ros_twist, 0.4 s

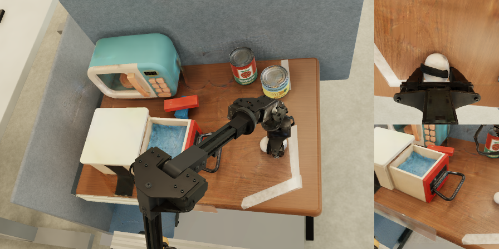R 322 -170 19, 0 -1 -100, 98 18 -1, 45. Camera 10 -250 744, 41 35 -85, 19 -94 -29

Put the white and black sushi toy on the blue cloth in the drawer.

twist: {linear: {x: -0.012, y: 0.060, z: 0.117}, angular: {x: 0.01, y: 0.00, z: 0.11}}
gripper: {position: 0.040}
